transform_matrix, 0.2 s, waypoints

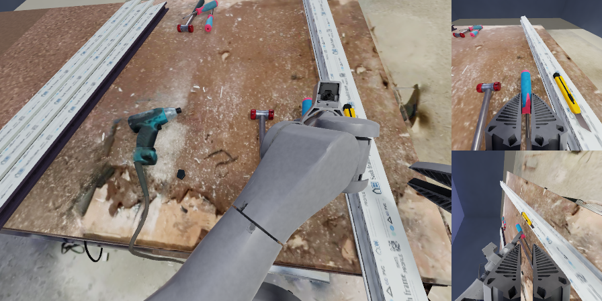R 524 -255 153, 69 52 -50, -39 -30 -87, 30. L 708 -93 59, 69 -7 -72, -9 -100 1, 24. Camera 327 24 537, 50 17 -85, 13 -98 -12
right matrix: 0.602 -0.395 0.695 0.524 -0.799 -0.300 0.522 -0.255 0.002 -0.869 -0.496 0.153; gripper: 0.030
left matrix: 0.719 -0.092 0.689 0.708 -0.060 -0.996 -0.071 -0.093 0.693 0.010 -0.721 0.059; gripper: 0.024

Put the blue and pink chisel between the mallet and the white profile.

right matrix: 0.602 -0.394 0.695 0.524 -0.799 -0.301 0.521 -0.255 0.004 -0.868 -0.496 0.153; gripper: 0.031
left matrix: 0.715 -0.090 0.693 0.710 -0.059 -0.996 -0.069 -0.096 0.696 0.008 -0.718 0.049; gripper: 0.000
